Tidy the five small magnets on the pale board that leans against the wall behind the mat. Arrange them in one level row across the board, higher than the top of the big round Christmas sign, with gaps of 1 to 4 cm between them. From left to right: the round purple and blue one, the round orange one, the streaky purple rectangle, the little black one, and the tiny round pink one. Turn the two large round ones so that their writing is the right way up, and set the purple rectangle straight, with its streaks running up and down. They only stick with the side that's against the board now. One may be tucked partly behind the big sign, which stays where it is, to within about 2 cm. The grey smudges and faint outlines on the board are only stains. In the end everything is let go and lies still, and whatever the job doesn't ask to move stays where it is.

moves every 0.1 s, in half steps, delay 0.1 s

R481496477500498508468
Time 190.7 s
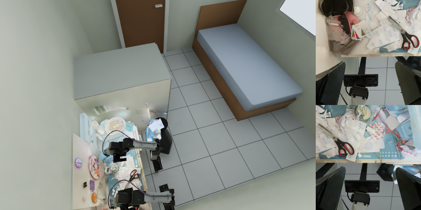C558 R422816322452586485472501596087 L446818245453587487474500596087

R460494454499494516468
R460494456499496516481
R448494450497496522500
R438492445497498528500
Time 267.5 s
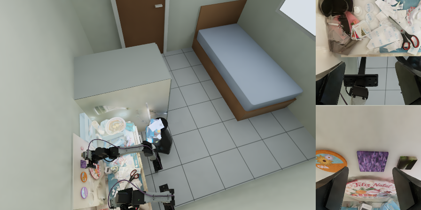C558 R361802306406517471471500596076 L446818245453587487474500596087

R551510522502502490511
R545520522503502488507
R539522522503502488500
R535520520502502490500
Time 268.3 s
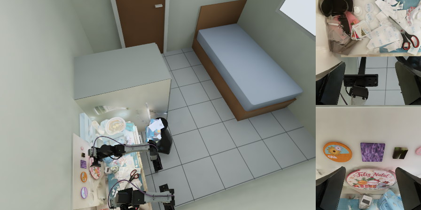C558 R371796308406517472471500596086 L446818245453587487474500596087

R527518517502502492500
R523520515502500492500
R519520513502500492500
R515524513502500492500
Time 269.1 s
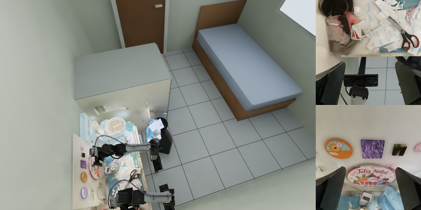C558 R373796309406518471471501596087 L446818245453587487474500596087

R508512508
R504506502
hold
hold
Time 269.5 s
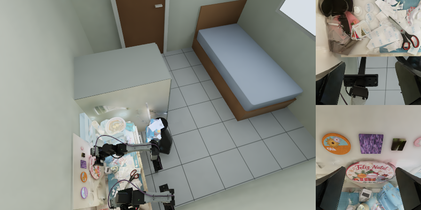C558 R375798311406520472472501596087 L446818245453587487474500596087

hold
hold
hold
R489504528500500500464
R477508555500500500464
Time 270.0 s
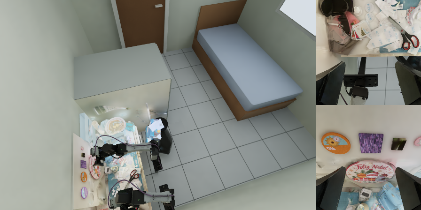C558 R375798311406521472472500596080 L446818245453587487474500596087

R478508549500500500478
R470514547
R462520546500494500500
R451524558500492500500
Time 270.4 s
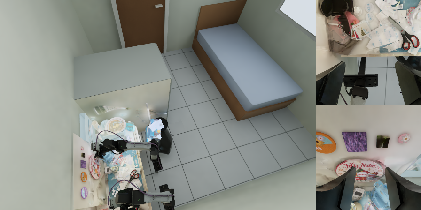C558 R374798320405520475475500597051 L446818245453587487474500596087

R454518550
R448510542500494504500
R442496539500492508500
R434494553502492510500
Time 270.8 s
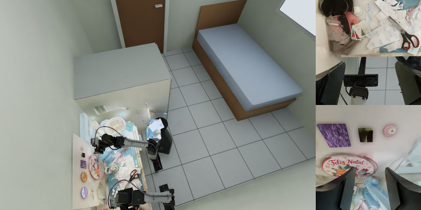C558 R369805331406524475475502597051 L446818245453587487474500596087

R444496546502494510500
R437502523502494508500
R434500503500492508500
R426496499502494508500
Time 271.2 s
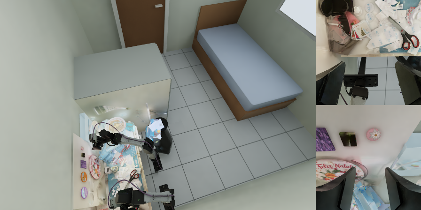C558 R364806339406524475475502597051 L446818245453587487474500596087

R440500497500496508500
R448502494500496506500
R452498488500496506500
R451496486500496508500
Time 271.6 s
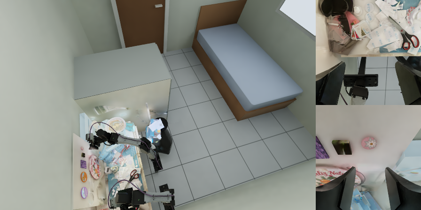C558 R357807340406523474474502597051 L446818245453587487474500596087

R453500484500496506500
R459504484
R459502484
R459502486
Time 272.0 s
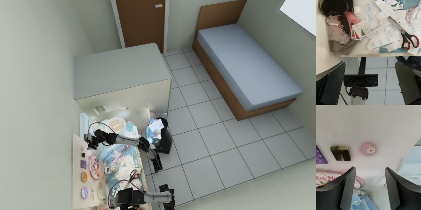C558 R353807340406522473473501596051 L446818245453587487474500596087

R457502486
R459504486
R464506488
R470504491
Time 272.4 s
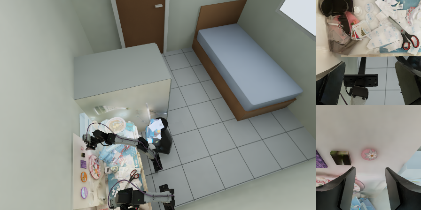C558 R351807338406522472472501596051 L446818245453587487474500596087

R472502493
R472502495
R474504495
R478506495
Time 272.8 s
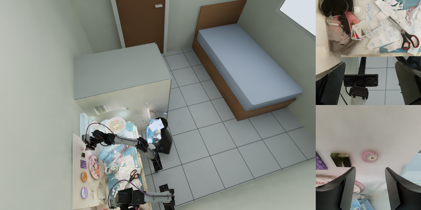C558 R350807338406521472471501596051 L446818245453587487474500596087

R486504499
R492496502
R496490502
R500492502
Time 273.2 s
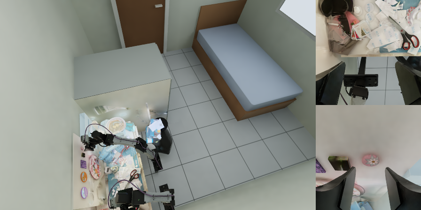C558 R347808337406521472471501596051 L446818245453587487474500596087

hold
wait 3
R496504498
R490506496
R484506493
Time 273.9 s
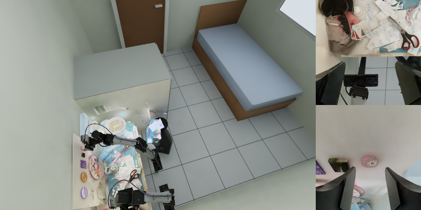C558 R347807337406520472472501596051 L446818245453587487474500596087

R486508493
R486510493
R484508495
R488504497
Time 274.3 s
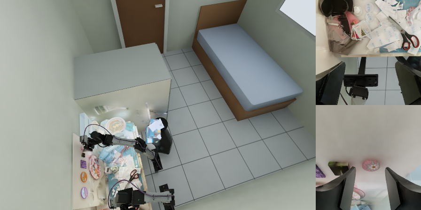C558 R345808336406520472472501596051 L446818245453587487474500596087

R492506500
R498508500
R498508500
R498508500
R498506500
R498508500
R498506500
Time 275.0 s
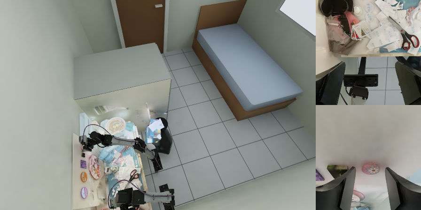C558 R344808336406520472472500596051 L446818245453587487474500596087

R500506500
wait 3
R498502498
R496504498
R496502498
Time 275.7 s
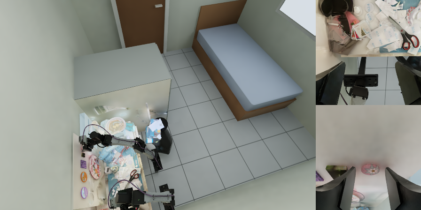C558 R343808336406520472472500596051 L446818245453587487474500596087

R498506498
R500506500500500498460
R500506500500500498460
R500506498500500498465
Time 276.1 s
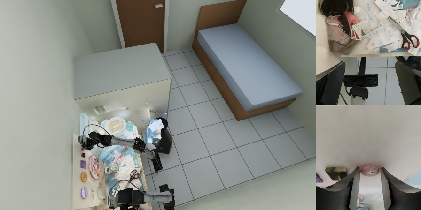C558 R343808336406520473472500596035 L446818245453587487474500596087

R500506498500498498471
R500506498500498498471
R500506498500500498471
R502500498
R506492498500498500490
R510482496502498502490
